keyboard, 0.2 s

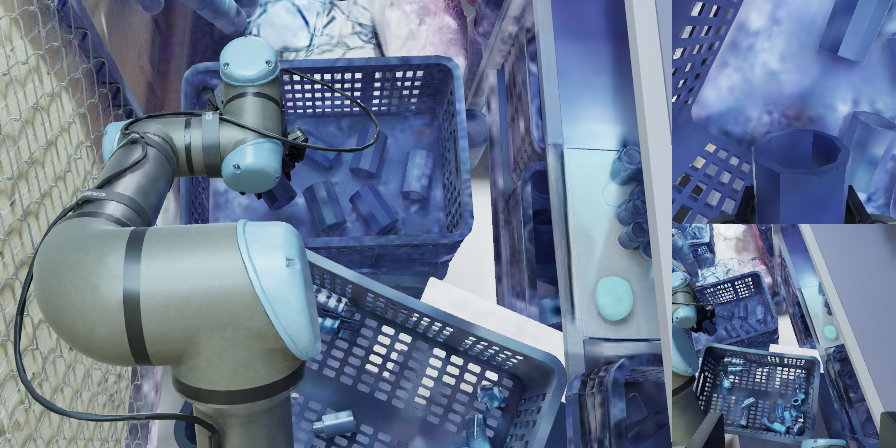R 135 378 -53, 14 89 44, 96 -2 -27, 88. L -104 1277 414, 2 98 -20, 83 9 55, 51. Camera 1205, 0 97 26, 100 0 0

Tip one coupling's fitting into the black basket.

L> a5 f56 w5 e3 x40
